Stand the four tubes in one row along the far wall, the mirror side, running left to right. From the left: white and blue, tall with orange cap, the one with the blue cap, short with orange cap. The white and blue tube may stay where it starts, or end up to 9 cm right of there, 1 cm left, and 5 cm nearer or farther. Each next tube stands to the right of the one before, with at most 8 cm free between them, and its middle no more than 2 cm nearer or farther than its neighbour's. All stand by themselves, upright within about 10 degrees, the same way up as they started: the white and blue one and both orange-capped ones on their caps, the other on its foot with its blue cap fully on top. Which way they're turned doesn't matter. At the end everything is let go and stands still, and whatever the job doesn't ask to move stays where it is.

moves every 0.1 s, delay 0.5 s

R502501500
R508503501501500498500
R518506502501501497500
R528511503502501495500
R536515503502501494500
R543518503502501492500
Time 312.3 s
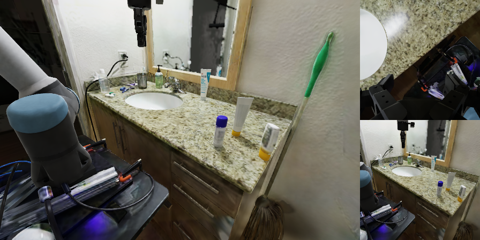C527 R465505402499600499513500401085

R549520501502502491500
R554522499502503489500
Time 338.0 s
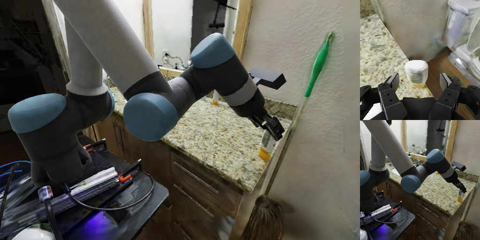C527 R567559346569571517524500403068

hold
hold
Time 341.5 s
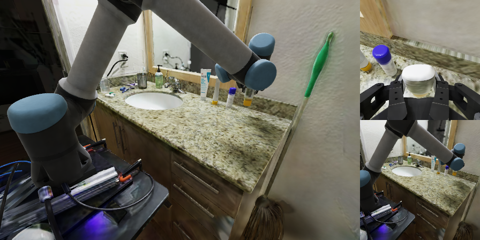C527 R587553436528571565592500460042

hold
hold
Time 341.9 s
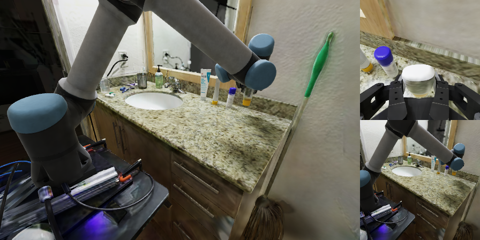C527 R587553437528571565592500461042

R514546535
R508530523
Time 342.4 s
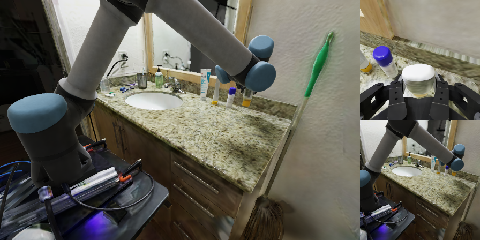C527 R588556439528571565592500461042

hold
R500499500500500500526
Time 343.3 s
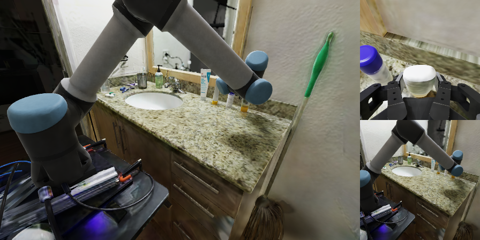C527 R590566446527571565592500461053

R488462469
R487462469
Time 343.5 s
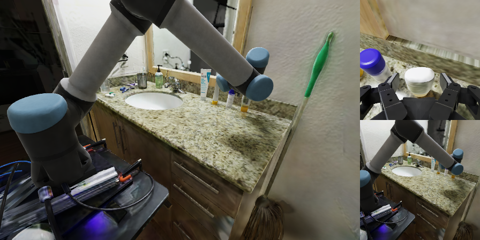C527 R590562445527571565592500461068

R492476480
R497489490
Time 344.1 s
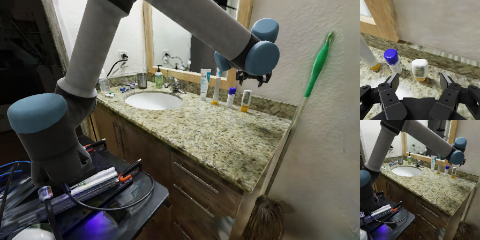C527 R584542430528571565592500461068

hold
hold
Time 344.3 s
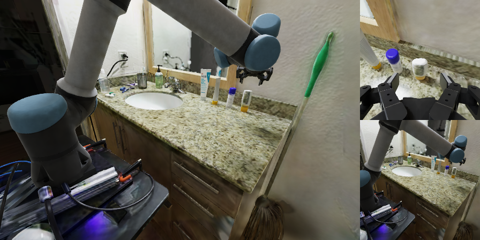C527 R583541429528571565592500461068

hold
hold
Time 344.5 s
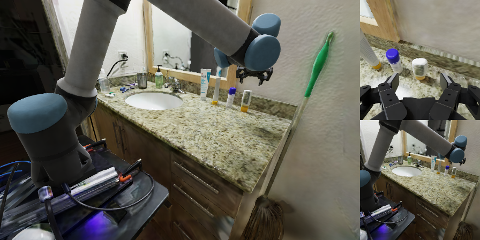C527 R583541429528571565592500461068

hold
hold
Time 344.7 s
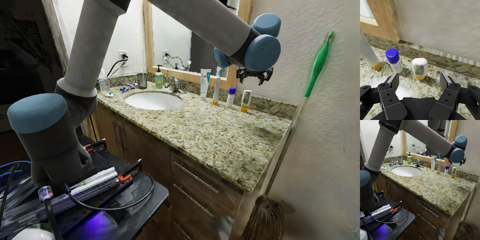C527 R583541429527571565592500461068

hold
hold
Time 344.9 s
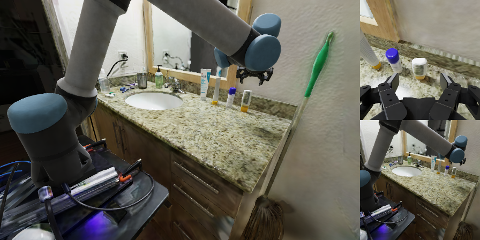C527 R583541429527571565592500461068

done
